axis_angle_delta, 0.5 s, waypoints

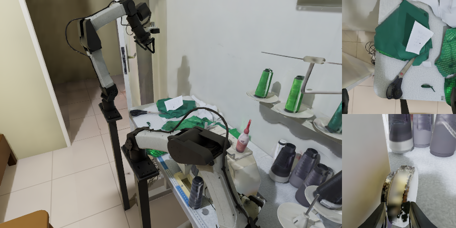R 249 -571 57, 94 30 -19, 29 -95 -7, 25. L 278 269 396, 45 -1 -89, 2 -100 2, 98. Camera -180 -806 659, 42 75 -51, 87 -49 0

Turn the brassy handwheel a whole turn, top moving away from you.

right position: 0.5 -0.4 0.0; rotation: -0.06 1.00 -0.01 12.0; gripper: 0.6
left position: 0.0 0.0 0.0
